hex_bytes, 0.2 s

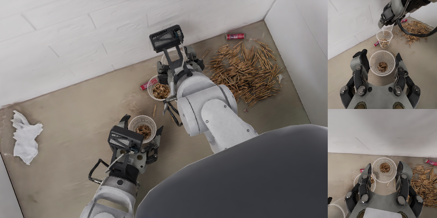R 23 954 275, -25 74 63, 93 0 37, 68. L -46 943 116, 29 34 90, 95 0 -31, 70. Camera 1024, 0 99 16, 100 0 0

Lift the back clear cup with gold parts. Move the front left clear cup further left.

8907FC75080480D8007597AE8BD74D7CC7E78036F4
